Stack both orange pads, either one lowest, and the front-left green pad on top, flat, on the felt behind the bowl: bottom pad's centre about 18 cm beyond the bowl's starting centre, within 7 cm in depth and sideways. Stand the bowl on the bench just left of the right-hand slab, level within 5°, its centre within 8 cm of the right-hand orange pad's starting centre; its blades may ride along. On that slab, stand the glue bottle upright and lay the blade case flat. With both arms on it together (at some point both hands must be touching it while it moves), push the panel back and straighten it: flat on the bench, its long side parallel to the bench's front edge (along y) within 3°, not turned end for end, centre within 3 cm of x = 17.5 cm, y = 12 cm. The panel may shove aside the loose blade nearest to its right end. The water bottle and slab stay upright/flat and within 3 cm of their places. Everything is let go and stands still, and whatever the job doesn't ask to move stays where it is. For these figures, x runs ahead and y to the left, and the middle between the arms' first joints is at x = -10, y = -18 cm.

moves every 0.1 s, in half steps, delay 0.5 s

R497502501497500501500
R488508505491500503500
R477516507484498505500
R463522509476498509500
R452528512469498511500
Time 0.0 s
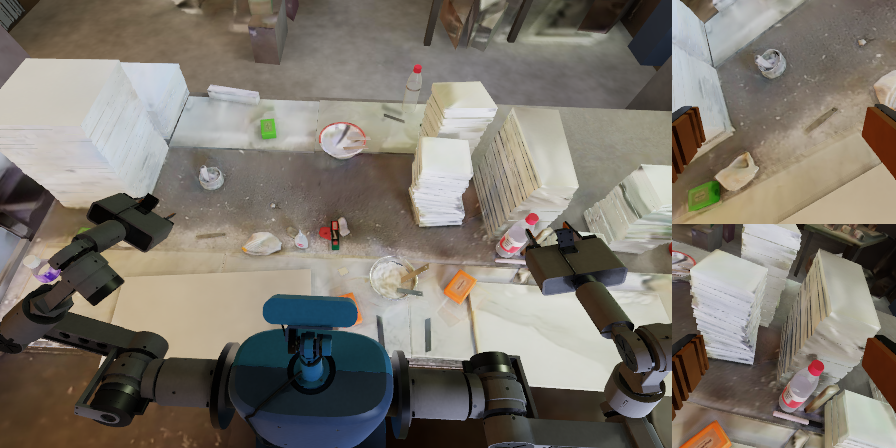C558 R617662349505536593596471506068 L394680373503564577583541462068

R441534513461500511500
R432540510457502511500
R422544507452502512500
R416548501448504511500
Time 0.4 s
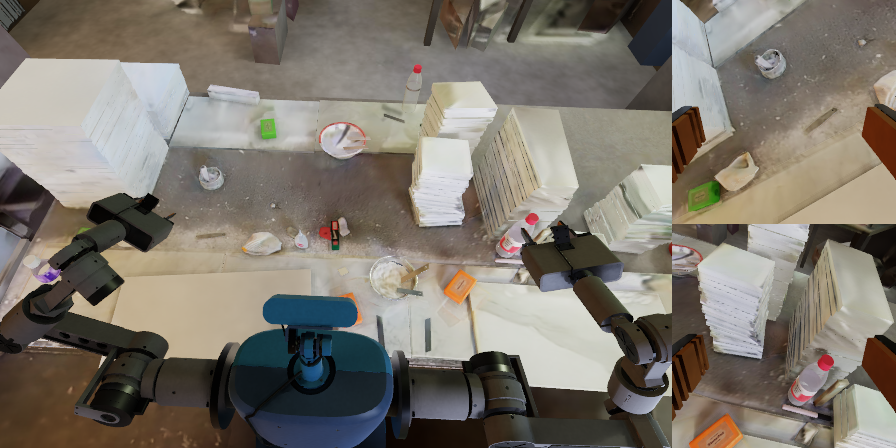C558 R613664350503543590597476508068 L394680373503564577583541462068

R409550496447506508500
R406552491448508507500
R406554485449508503500
R408552479450508499500
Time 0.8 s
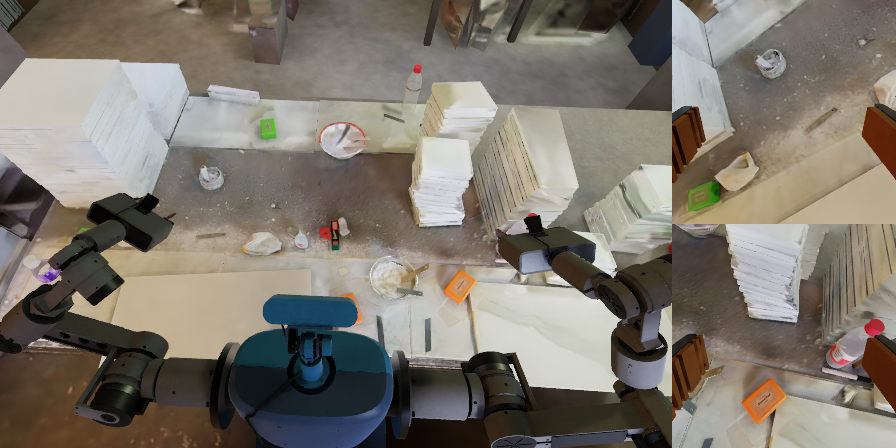C558 R601671352498567574599490512068 L394680373503564577583541462068

R412548474453508498500
R419544470459508498500
R431538472464506495500
R445530474470504495500
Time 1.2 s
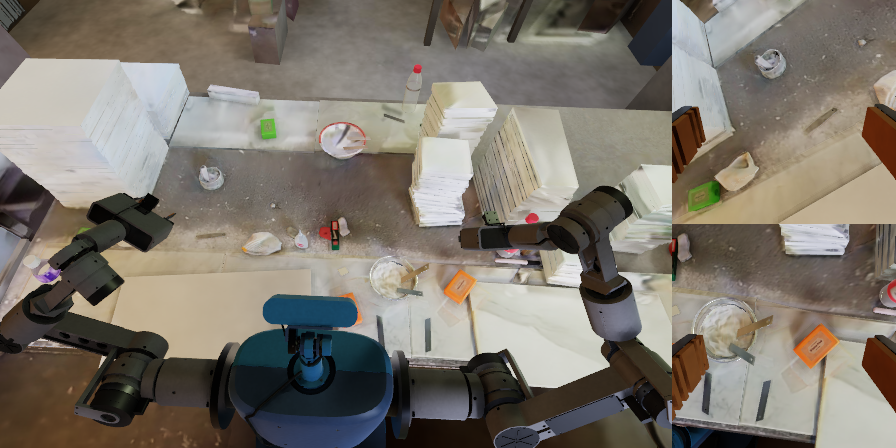C558 R582681352495589545600502507068 L394680373503564577583541462068

R459522479478504495500
R477514486489502496500
R491508495
hold
